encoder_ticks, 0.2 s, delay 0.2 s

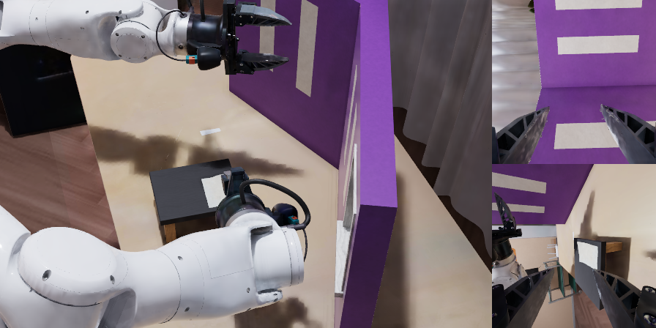R joints -16 -35 -16 -75 138 49 24, 454 -115 142, 13 91 -40, -7 -39 -92, 54. L joints 59 -54 -49 -96 45 9 -7, 614 65 289, 88 -47 0, 0 0 -100, 69. Camera 196 -908 1033, 24 67 -70, 94 -34 1
1871,1655,1871,1190,3623,2605,2325,54,2724,1432,1495,951,2564,2152,1963,69

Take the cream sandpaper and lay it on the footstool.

1878,1664,1872,1176,3632,2604,2314,55,2724,1432,1495,951,2564,2152,1963,70
